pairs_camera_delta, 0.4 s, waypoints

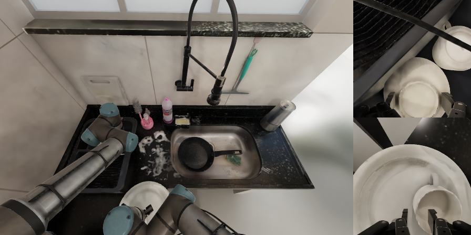R -161 461 605, -2 58 81, -82 45 -34, 35. L -355 149 841, -16 60 79, -70 -63 34, 75. Camera 866, 1 -57 -82

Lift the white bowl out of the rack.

R: position x=+0 y=+0 z=+0 | L: position x=+1 y=-2 z=-1 rotation rx=+0.1 ry=+0.0 rz=+0.0 grip=+1
